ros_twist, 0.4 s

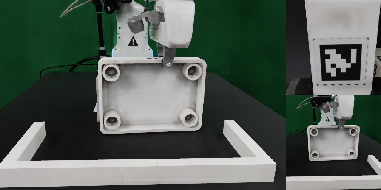R 484 22 148, 0 0 -100, -100 -1 0, 31. Camera 1004 -89 232, -95 13 -28, 13 99 1

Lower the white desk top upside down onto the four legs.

twist: {linear: {x: 0.067, y: 0.003, z: 0.100}, angular: {x: -0.02, y: 0.61, z: -0.04}}
gripper: {position: 0.000}
